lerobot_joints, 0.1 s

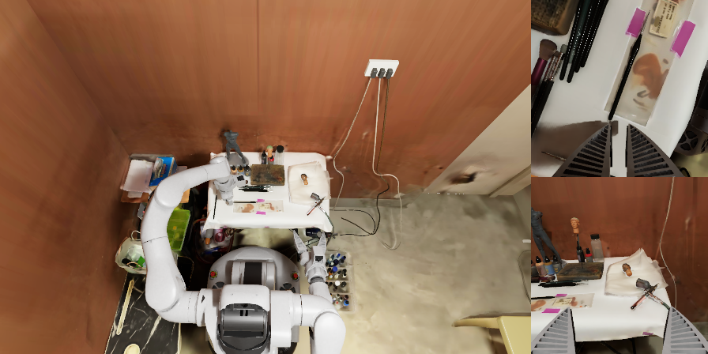R joints -143 5 8 -165 6 -25 8, 355 -247 154, 93 3 -38, 1 -100 -5, 119. L joints -35 21 128 -76 -72 53 -36, 559 130 42, 2 -4 -100, -93 -37 0, 19. Camera -115 -44 1391, 52 0 -85, 2 -100 2
{"right_j1.pos": -142.7, "right_j2.pos": 4.9, "right_j3.pos": 7.7, "right_j4.pos": -165.5, "right_j5.pos": 5.8, "right_j6.pos": -25.3, "right_j7.pos": 7.5, "right_grip.pos": 99, "left_j1.pos": -35.1, "left_j2.pos": 20.6, "left_j3.pos": 127.7, "left_j4.pos": -76.2, "left_j5.pos": -72.5, "left_j6.pos": 52.9, "left_j7.pos": -36.1, "left_grip.pos": 16}

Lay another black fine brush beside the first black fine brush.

{"right_j1.pos": -142.7, "right_j2.pos": 4.9, "right_j3.pos": 7.7, "right_j4.pos": -165.5, "right_j5.pos": 5.8, "right_j6.pos": -25.3, "right_j7.pos": 7.5, "right_grip.pos": 99, "left_j1.pos": -35.0, "left_j2.pos": 15.5, "left_j3.pos": 131.8, "left_j4.pos": -71.2, "left_j5.pos": -61.1, "left_j6.pos": 39.2, "left_j7.pos": -48.2, "left_grip.pos": 17}
